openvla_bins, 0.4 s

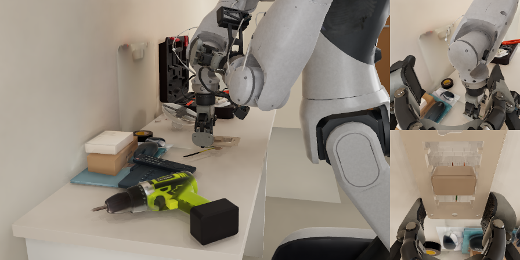R 33 33 1155, 3 96 27, -24 27 -93, 80. L 40 -192 970, -35 -45 82, 91 5 41, 92. Camera 388, -1 -96 -28

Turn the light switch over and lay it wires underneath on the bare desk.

127 135 130 128 128 128 83 128 128 128 128 128 128 194
